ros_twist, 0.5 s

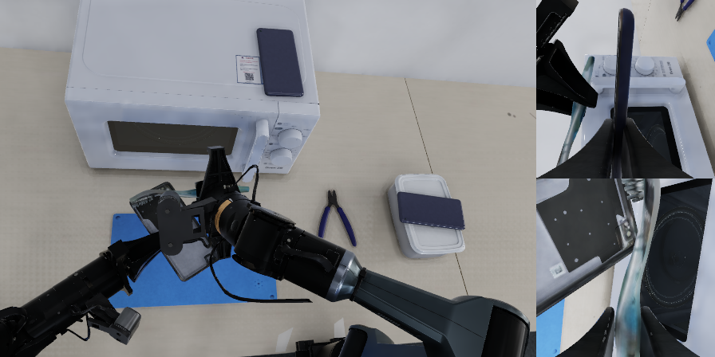R 260 -59 247, 58 23 -78, 78 9 62, 16. L 190 9 216, 59 -80 -13, -6 11 -99, 6. Camera -5 -10 867, 41 -22 -88, -8 -98 21

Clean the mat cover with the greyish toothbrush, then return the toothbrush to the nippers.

right_twist: {linear: {x: 0.000, y: 0.000, z: 0.006}, angular: {x: 0.00, y: 0.00, z: 0.00}}
right_gripper: {position: 0.000}
left_twist: {linear: {x: 0.000, y: 0.000, z: 0.000}, angular: {x: 0.00, y: 0.00, z: 0.00}}
left_gripper: {position: 0.000}
